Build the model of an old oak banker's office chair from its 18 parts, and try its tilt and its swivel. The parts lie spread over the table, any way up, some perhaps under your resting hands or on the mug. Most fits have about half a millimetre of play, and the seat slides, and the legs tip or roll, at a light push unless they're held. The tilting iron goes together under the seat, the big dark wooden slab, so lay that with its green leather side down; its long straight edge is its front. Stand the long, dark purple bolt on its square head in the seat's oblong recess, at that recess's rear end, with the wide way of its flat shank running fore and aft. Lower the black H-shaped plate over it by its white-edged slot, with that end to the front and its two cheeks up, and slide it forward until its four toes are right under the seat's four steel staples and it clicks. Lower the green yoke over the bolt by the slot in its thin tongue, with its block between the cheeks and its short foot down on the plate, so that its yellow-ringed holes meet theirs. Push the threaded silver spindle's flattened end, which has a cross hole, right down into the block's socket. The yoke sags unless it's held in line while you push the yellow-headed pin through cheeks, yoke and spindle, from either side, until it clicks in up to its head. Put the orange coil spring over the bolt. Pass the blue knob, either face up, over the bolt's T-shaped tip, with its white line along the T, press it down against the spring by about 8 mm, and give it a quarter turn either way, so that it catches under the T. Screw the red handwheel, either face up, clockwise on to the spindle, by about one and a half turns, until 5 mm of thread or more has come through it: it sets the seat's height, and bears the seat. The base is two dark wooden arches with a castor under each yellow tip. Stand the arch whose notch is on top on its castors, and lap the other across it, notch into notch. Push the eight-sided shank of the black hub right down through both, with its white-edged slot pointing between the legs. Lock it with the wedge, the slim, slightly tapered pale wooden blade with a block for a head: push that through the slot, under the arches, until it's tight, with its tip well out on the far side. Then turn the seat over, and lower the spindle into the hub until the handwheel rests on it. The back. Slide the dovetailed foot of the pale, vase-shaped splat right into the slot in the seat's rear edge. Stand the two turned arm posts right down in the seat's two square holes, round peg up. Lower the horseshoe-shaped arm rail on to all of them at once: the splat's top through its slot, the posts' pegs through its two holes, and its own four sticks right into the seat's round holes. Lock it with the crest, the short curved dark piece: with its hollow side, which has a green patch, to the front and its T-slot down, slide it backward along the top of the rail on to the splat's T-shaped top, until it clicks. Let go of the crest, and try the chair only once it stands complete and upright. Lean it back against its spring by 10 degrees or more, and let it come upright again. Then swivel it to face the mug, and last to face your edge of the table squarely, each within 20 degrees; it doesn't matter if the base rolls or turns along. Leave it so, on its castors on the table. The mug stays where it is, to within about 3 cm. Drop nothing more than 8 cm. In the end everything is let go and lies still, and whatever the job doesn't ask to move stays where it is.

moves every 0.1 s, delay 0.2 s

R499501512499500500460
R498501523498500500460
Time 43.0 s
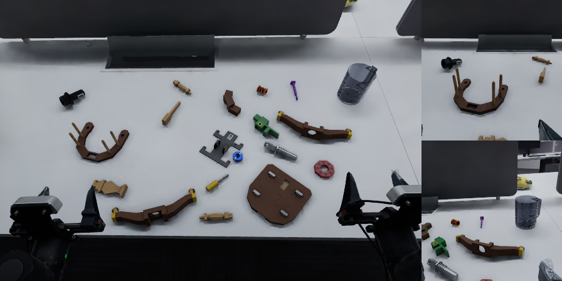C557 R573629314498502600600508502088 L423636314498509600600500502088

R495498543497500500460
R495493557496500499467
R494492568494500499479
R493496572491500498491
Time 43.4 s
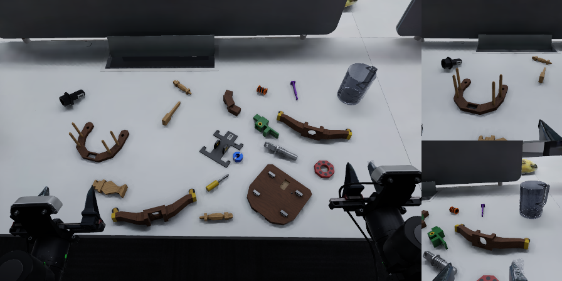C557 R571635325496515599600508503038 L423636314498509600600500502088

R493509572487500497500
R494518570484500497500
R494527566484499497500
R494532564485499497500
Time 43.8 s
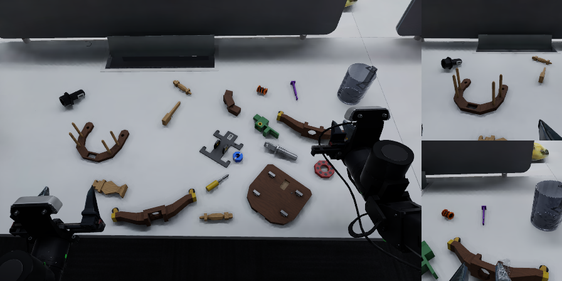C557 R567636352496529596600506503023 L423636314498509600600500502088

R493537562489499497500
R493537561493499498500
R494536557497500499500
R495534554
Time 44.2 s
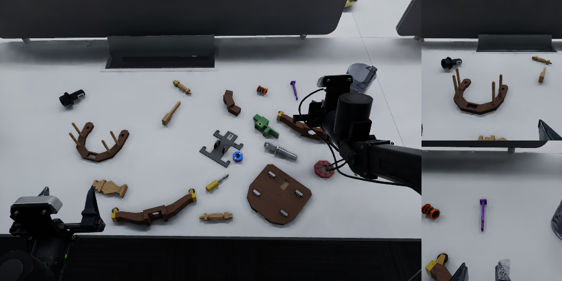C557 R564650377496546589600503503023 L423636314498509600600500502088

R495528545
R496521538
R498511528
R499507520
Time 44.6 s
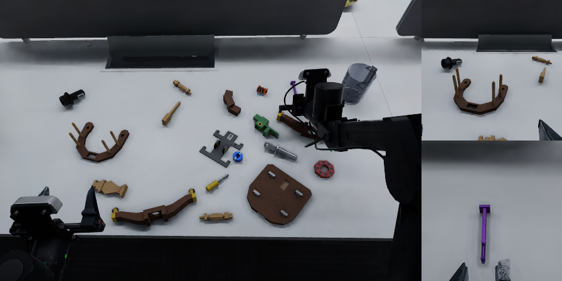C557 R561665396496549587600502504023 L423636314498509600600500502088

R500501510
R500498504
R501495502
R501495502
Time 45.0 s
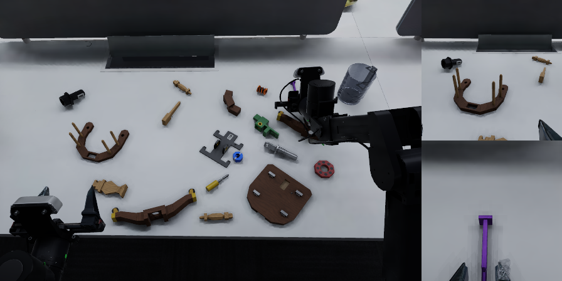C557 R560669402496549587600502504023 L423636314498509600600500502088

R501495502
R501495502
R501495502
R501495502
R501496502
R500497501
R500498501
R500498501
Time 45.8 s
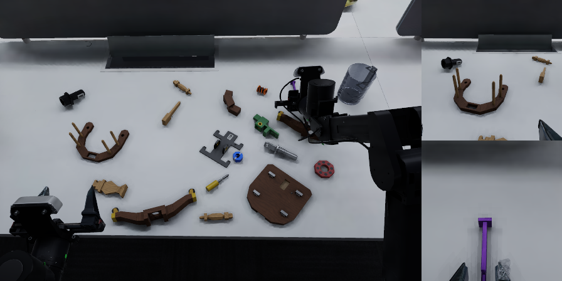C557 R560668402496548588600502503023 L423636314498509600600500502088

R500498501
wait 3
R500501507
R500503513501500499500
R500505511
R501508508
R501507508
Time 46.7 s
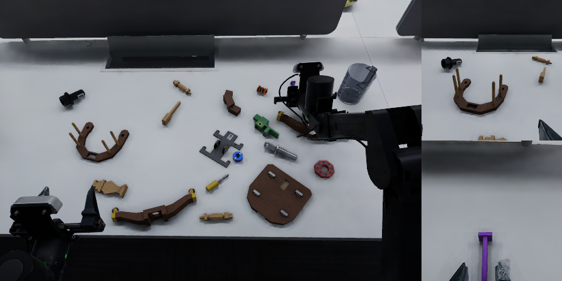C557 R560668406497546589600502503023 L423636314498509600600500502088

R501507507
R501507504
R501506504
R500506505
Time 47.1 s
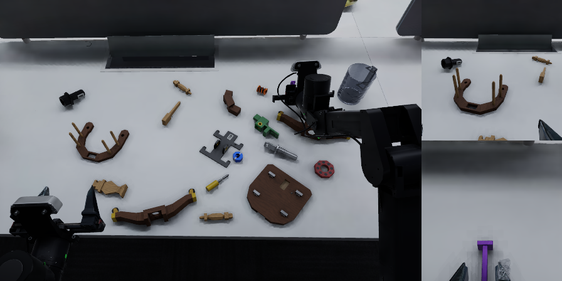C557 R560669409497546589600501503023 L423636314498509600600500502088

R500506506
R500506504
R501504501
R501503499
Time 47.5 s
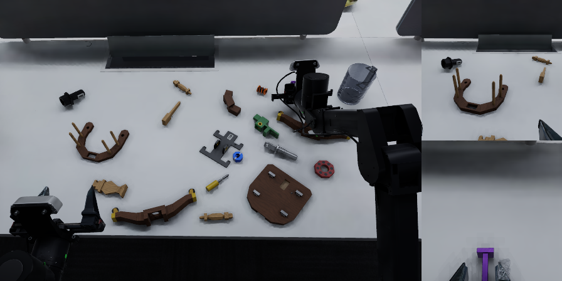C557 R559671411497546589600501503023 L423636314498509600600500502088

R501503499
R501503499
R501503499
R501503499
R501503499
R501502499
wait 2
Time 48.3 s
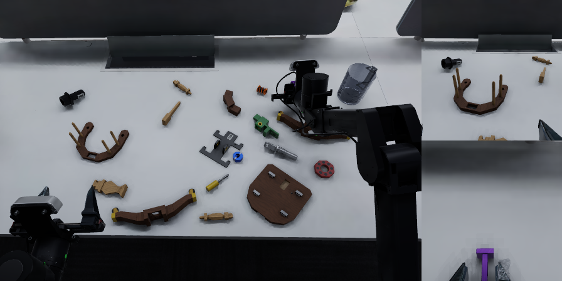C557 R560671411497547588600501503023 L423636314498509600600500502088

R499501500
R499502500
R499502500
hold
R499500500501500501477
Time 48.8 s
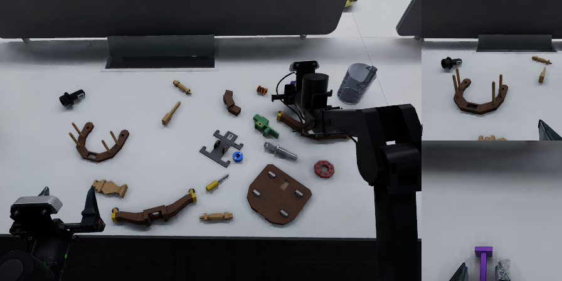C557 R560672411497547588600501503023 L423636314498509600600500502088

R499499500501500501477
R499499500501500500490
hold
hold
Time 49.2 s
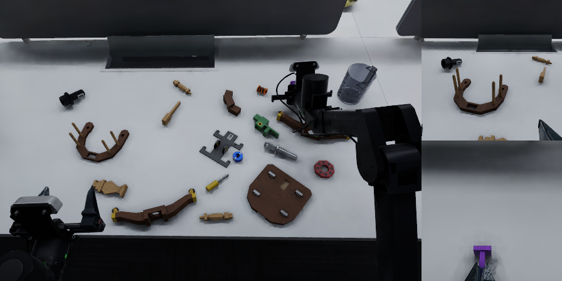C557 R560672411497547588600501503004 L423636314498509600600500502088

hold
hold
hold
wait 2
R500491500
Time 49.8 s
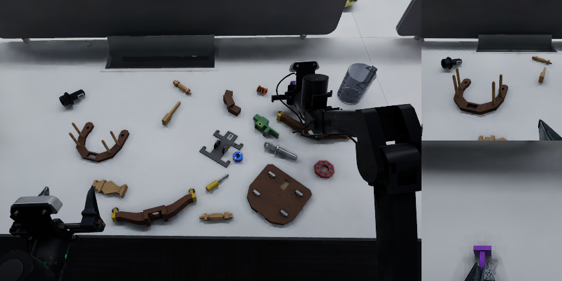C557 R560672411497547588600501503004 L423636314498509600600500502088

R501481500
R498473493494496493497
R496467486490492486497
R490472468482485474497
R485480452477478465497
R481489439473472461497
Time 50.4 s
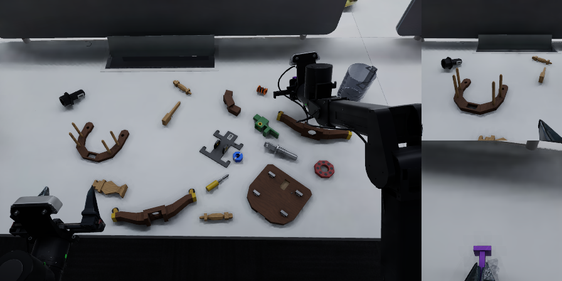C557 R559663408497554584599490509004 L423636314498509600600500502088

R482494434471469460497
R484498432471467460497
R485498432472465461497
R485498433472464463497
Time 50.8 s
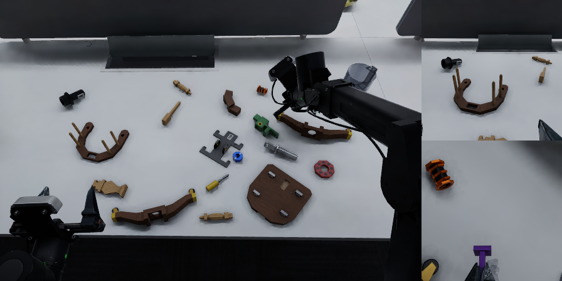C557 R553657387502576564575456549004 L423636314498509600600500502088

R487499434472463464497
R488501434472461465497
R489500436472461467497
R490502437471460468497
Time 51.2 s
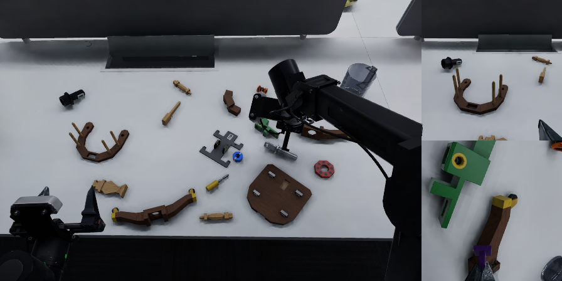C557 R547657364517589542521455587004 L423636314498509600600500502088

R491504438470460468497
R493506443472462470497
R494507448473464472497
R498510459476470476497
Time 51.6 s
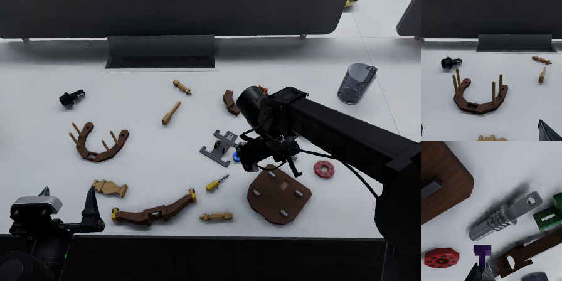C557 R541657343535590526463487592004 L423636314498509600600500502088

R501511468479475480497
R503510480484482485497
R505509487488487488497
R505505492493493492497
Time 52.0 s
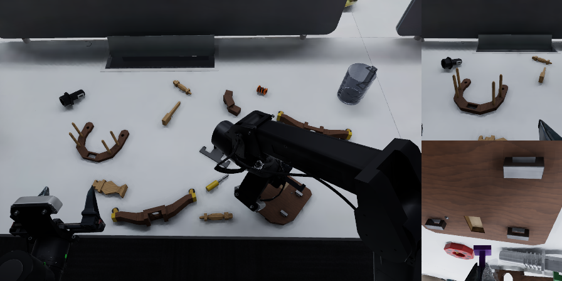C557 R538662330549585520434521572004 L423636314498509600600500502088

R506500494496496495497
R506498495497498496497
R505498495497499497497
R505497496498499497497
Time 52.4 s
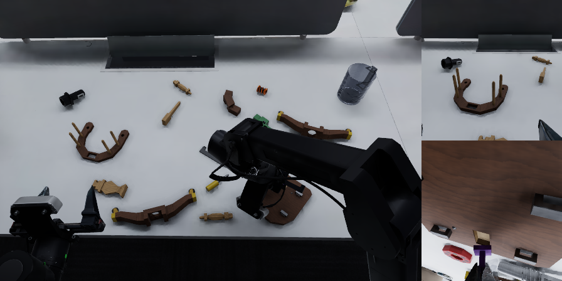C557 R538664328552583519430529565004 L423636314498509600600500502088

R505497496497499497497
R505497496497499497497
R505497496498500497497
R505497495498500497497
R505497495498500497497
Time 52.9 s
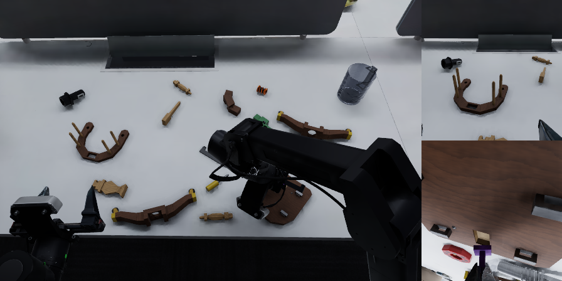C557 R538664329552583519429529564004 L423636314498509600600500502088

R505498495497500497497
R505498495497500497497
R505497495497499497497
R505498495497499497497
R505498495498500497497
R506501496497500497497
R507503498497500498497
R507503497497500498497
R506501496497500498497
R505500495496500497497
R504500495496499497497
R504499495497499497497
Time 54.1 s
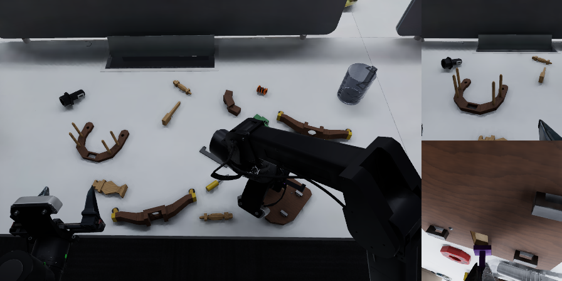C557 R539665329552583519430529565004 L423636314498509600600500502088

R505498494497499498497
R505498494497500498497
R504498495497500498497
R504498495497500498497
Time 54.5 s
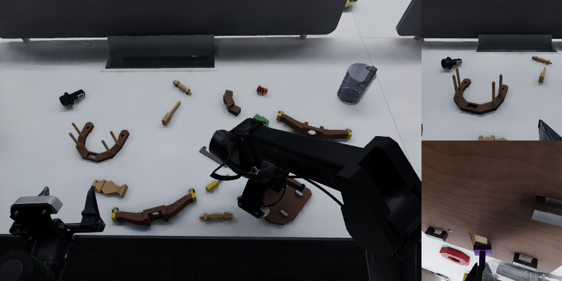C557 R539665329553583519430530564004 L423636314498509600600500502088

R504498495497500498497
R505498495497500498497
R505498494497500498497
R504498494497500498497
R504498495497500498497
R505498494497500498497
R505497494497500497497
R505498494497500497497
R505497494497500498497
R505498494497500498497
R505498494497500498497
R505498494497500498497
R504498494497500498497
R504497495497500498497
R504497495497500498497
R505498494497500498497
R505498494497500498497
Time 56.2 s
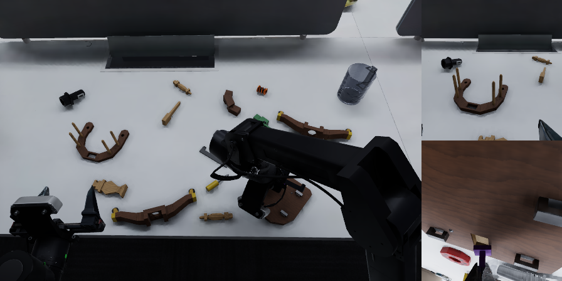C557 R539665329553583519430530564004 L423636314498509600600500502088

R505498494497500498497
R504498495497500498497
R504498495497500498497
R505498494497500498497
R505498494497500498497
R505498494497500498497
R505497495497500498497
R505498494497500498497
R503498495
R503498496
R503498496
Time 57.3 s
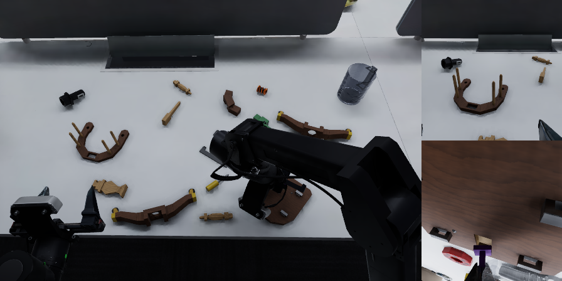C557 R539665329553583518430531564004 L423636314498509600600500502088

R503498496
R503498496
R503498497
R503498497
R502498497
R501498498
R502498498
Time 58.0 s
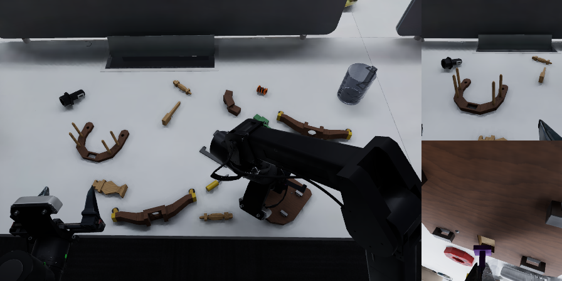C557 R540665328554582517430532564004 L423636314498509600600500502088

R502498498
R501499498
R501499498
R502499498
R502499498
R501499498
R501499498
R502501498
R502503497
R502504498
R501504498
R500503499
R499503500
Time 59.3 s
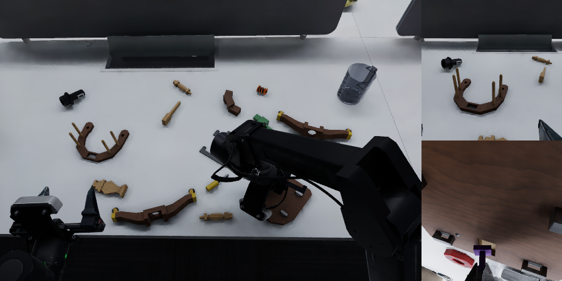C557 R540666328554582517430532564004 L423636314498509600600500502088

R499502500
R498501500500500500497
R500501499502500503497
R500501499505500506497
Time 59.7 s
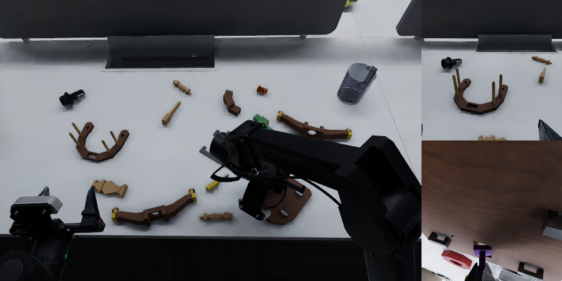C557 R539667328554583517430532564004 L423636314498509600600500502088

R500500499508500509497
R500500499510500510497
R500501499510499511497
R500501500510499512497
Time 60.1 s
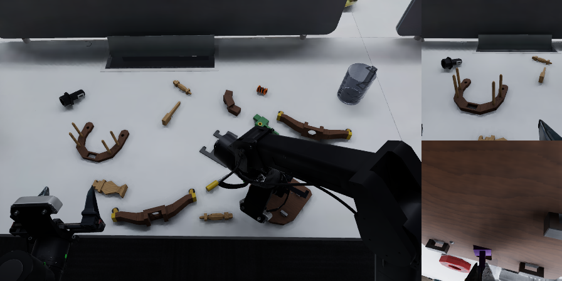C557 R540667328547585524428522566004 L423636314498509600600500502088

R500500500509499511497
R500500500508500509497
R499502500504500505497
R499503499
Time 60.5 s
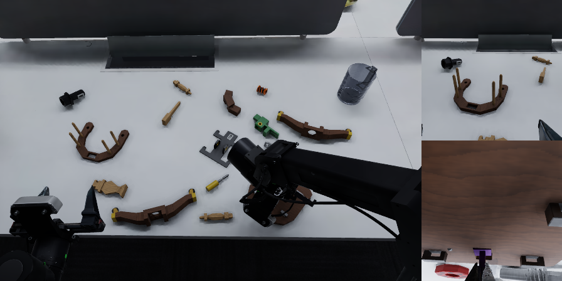C557 R540667327535587535426503567004 L423636314498509600600500502088

R500503499
R500502499
hold
hold
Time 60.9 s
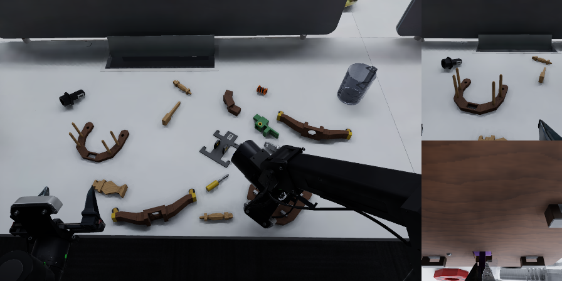C557 R540668327532587537426499567004 L423636314498509600600500502088

R500501499500500500514
R500501499500500500514
R500500499500500500511
hold
hold
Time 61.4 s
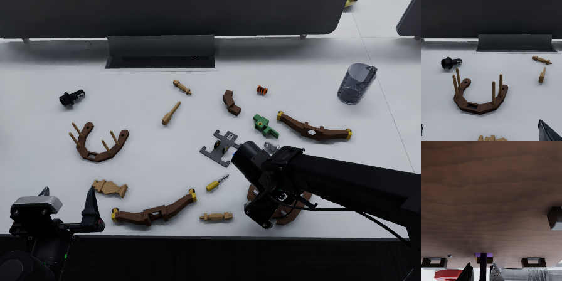C557 R540668327532587537426499567016 L423636314498509600600500502088

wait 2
R497493497
R494485494
R492478491
R492476490500501501500
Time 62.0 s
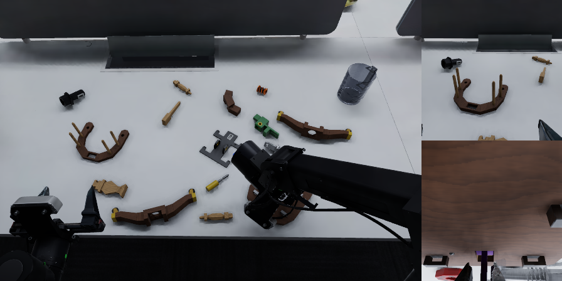C557 R540666326532587537426499567017 L423636314498509600600500502088

R493470490502511507500 L509502504499501500463
R493465492505520513500 L518503509498503500463
R495465495507532521500 L532504517496507500475
R497468497508540526500 L542504523495510500493
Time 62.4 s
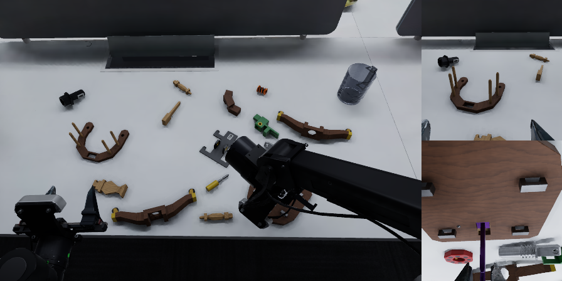C557 R536656323529588537431493572017 L426638315500511599600500500067

R500474501508545529500 L553503527492516500500
R501479504508546530500 L557500530491520500500
R501484507506546531500 L561506531489523501500
R500485509506546532500 L564512529488526503500
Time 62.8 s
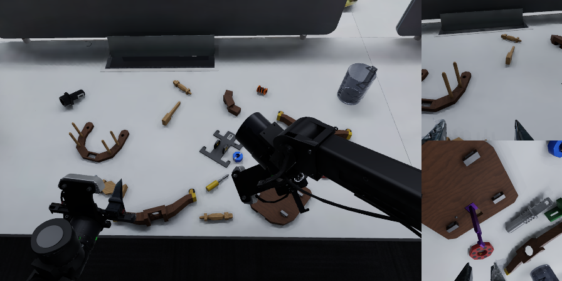C557 R536644323518592534477470593017 L442644323516526595599502483051

R500487511505547532500 L563516527489525504500
R500487512504546532500 L562518526490523505500
R500490513502543531500 L560522526493518504500
R500491513502540529500 L558525525495513503500
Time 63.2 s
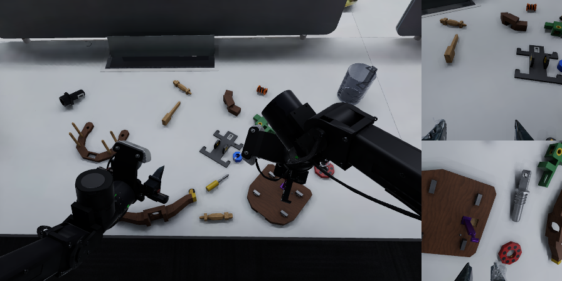C557 R537639326502594534543469585017 L465650335541543581589500455051

R500494512501533525500 L553525523498507502500
R499494511500527521500 L549521523
R498494510500519516500 L539516520
R498494508500514512500 L531513518
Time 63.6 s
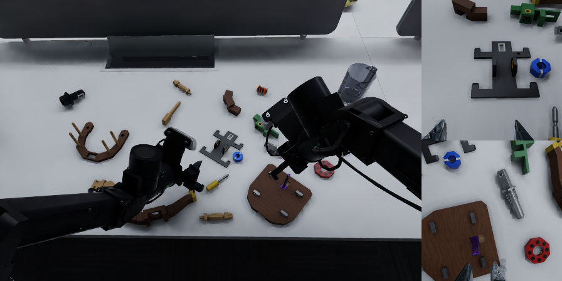C557 R539637330489592537583488554017 L486661344550551570581500441051

R498495506501508507500 L521507513
R497496504501503504500 L515505510
R497497504 L508501506
R497497503 L504498503
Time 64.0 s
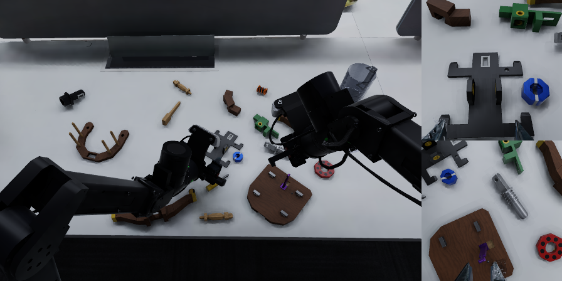C557 R539636332485591538592499540017 L497667350550551570581501441051

R498497504 L501497501
R498497504 L501497501
R498497503 L501497501
R497497503 L500497501
R497497503 L501497501
R497497503 L501497501
R498497504 L500497501
R498497504 L500497501
R498498503 L501497501
R498498502 L501497501
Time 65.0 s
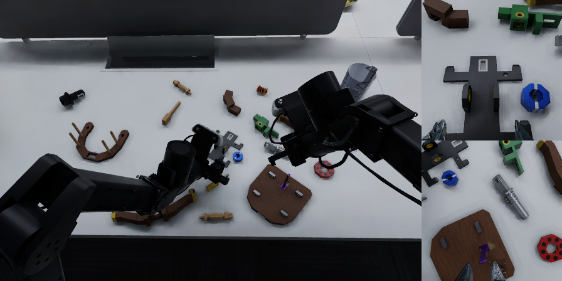C557 R539636332484591538592500540017 L498668351550550570581501442051

R498498502 L500497501
R498498502 L500497501
R498498502 L501497501
R499498502 L500497501
R499499502 L501497501
L500497501
L500497501
L505499507501500498500
L509500512
L508500512500499498500
